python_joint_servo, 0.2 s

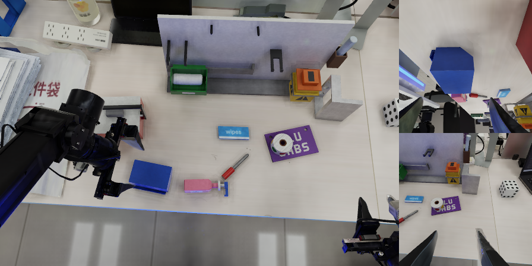R joints -2 25 34 -37 -6 -5, 232 -297 206, 86 6 -50, 8 -100 2, 49. L joints -13 99 70 -55 29 -93, 300 155 81, -6 -49 -87, 99 -14 1, 80. Camera 162 13 759, 31 1 -95, 5 -100 1
right.servo_j([-0.033, 0.439, 0.595, -0.639, -0.109, -0.088])
right.gripper.move(0.049)
left.servo_j([-0.223, 1.736, 1.220, -0.968, 0.506, -1.631])
left.gripper.move(0.080)

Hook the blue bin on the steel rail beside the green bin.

right.servo_j([-0.041, 0.443, 0.597, -0.634, -0.126, -0.087])
right.gripper.move(0.050)
left.servo_j([-0.222, 1.737, 1.219, -0.984, 0.512, -1.629])
